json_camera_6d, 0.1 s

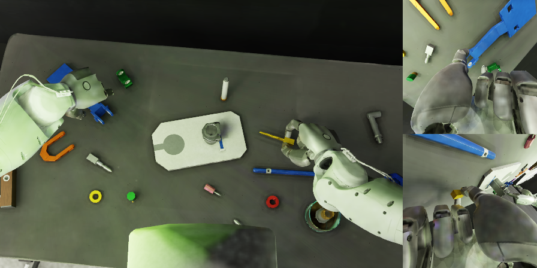R 213 17 1055, -42 8 90, -44 85 -28, 10, tips -45 -83 194, -45 -100 194, -29 -73 101, -9 -77 96, 10 -85 87. L -279 -80 1050, -24 6 97, 68 -70 21, 58, tips -51 63 199, -51 131 198, -23 80 98, -2 81 92, 15 86 84. Camera 1053, 0 -28 -96
{"right": {"position": [0.213, 0.017, 1.055], "rotation": [0.791, 0.518, 0.324, -0.443, 0.852, -0.281], "gripper": 0.010, "thumb": [-0.045, -0.083, 0.194], "index": [-0.045, -0.100, 0.194], "middle": [-0.029, -0.073, 0.101], "ring": [-0.009, -0.077, 0.096], "little": [0.010, -0.085, 0.087]}, "left": {"position": [-0.279, -0.080, 1.050], "rotation": [-0.696, -0.707, -0.128, 0.677, -0.705, 0.212], "gripper": 0.058, "thumb": [-0.051, 0.063, 0.199], "index": [-0.051, 0.131, 0.198], "middle": [-0.023, 0.080, 0.098], "ring": [-0.002, 0.081, 0.092], "little": [0.015, 0.086, 0.084]}}

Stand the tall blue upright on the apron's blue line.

{"right": {"position": [0.217, 0.018, 1.067], "rotation": [0.784, 0.529, 0.324, -0.456, 0.846, -0.277], "gripper": 0.000, "thumb": [-0.045, -0.083, 0.194], "index": [-0.045, -0.100, 0.194], "middle": [-0.029, -0.073, 0.101], "ring": [-0.009, -0.077, 0.096], "little": [0.010, -0.085, 0.087]}, "left": {"position": [-0.278, -0.080, 1.050], "rotation": [-0.696, -0.707, -0.128, 0.677, -0.705, 0.212], "gripper": 0.060, "thumb": [-0.051, 0.064, 0.199], "index": [-0.050, 0.130, 0.198], "middle": [-0.023, 0.080, 0.098], "ring": [-0.002, 0.081, 0.092], "little": [0.015, 0.086, 0.084]}}
